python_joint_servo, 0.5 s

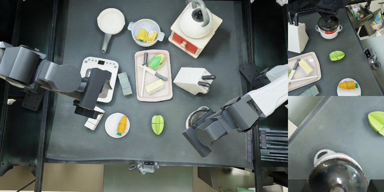R joints -1 94 73 -53 -2 -6, -170 -201 111, -17 21 -96, 78 63 0, 23. L joints 1 73 77 -46 -1 0, -103 144 260, -22 -71 -67, -95 30 0, 74. Camera -208 27 896, 18 0 -98, -1 -100 0
right.servo_j([-0.020, 1.642, 1.274, -0.933, -0.031, -0.099])
right.gripper.move(0.023)
left.servo_j([0.017, 1.272, 1.352, -0.809, -0.010, -0.007])
left.gripper.move(0.074)

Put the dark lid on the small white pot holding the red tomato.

right.servo_j([-0.022, 1.682, 1.235, -0.872, -0.030, -0.101])
right.gripper.move(0.000)
